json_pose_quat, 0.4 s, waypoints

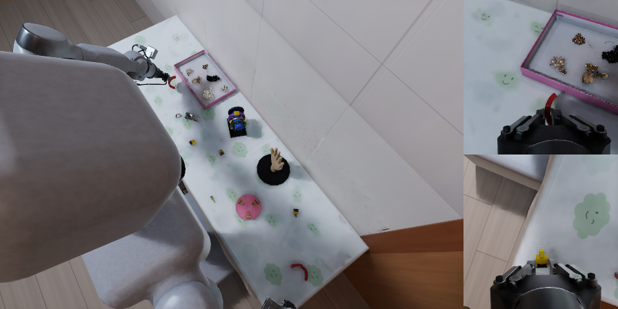R 151 -418 39, 1 -2 -100, 92 39 0, 18. L 321 702 55, 46 22 -86, 43 -90 0, 9. Camera 107 -174 1105, 21 31 -93, 83 -56 0
{"right": {"position": [0.151, -0.418, 0.039], "rotation": [0.009, 0.554, 0.832, -0.008], "gripper": 0.018}, "left": {"position": [0.321, 0.702, 0.055], "rotation": [0.060, -0.941, -0.211, -0.259], "gripper": 0.009}}

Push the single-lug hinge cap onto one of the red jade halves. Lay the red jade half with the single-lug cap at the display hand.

{"right": {"position": [0.153, -0.416, 0.059], "rotation": [0.012, 0.555, 0.832, -0.004], "gripper": 0.000}, "left": {"position": [0.317, 0.701, 0.089], "rotation": [0.059, -0.941, -0.210, -0.257], "gripper": 0.000}}
